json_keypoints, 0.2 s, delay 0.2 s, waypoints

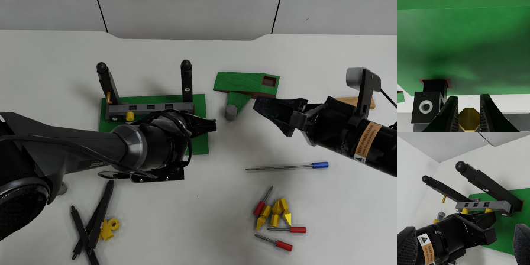R 315 -128 211, 56 77 -29, 37 -55 -75, 69. L 377 41 55, 64 3 -77, -5 100 0, 14. Camera 11 -14 700, 47 0 -89, 1 -100 0
{"right": {"points": [247.1, -221.0, 245.7, 298.3, -103.8, 244.2, 331.3, -152.8, 177.6]}, "left": {"points": [300.4, 37.2, 147.0, 376.2, 58.4, 54.8, 377.9, 24.0, 54.7]}}

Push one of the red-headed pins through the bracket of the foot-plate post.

{"right": {"points": [179.2, -224.3, 233.5, 262.8, -138.2, 194.8, 267.4, -199.0, 147.0]}, "left": {"points": [298.7, 36.0, 149.2, 373.6, 65.2, 56.9, 376.4, 17.1, 56.6]}}
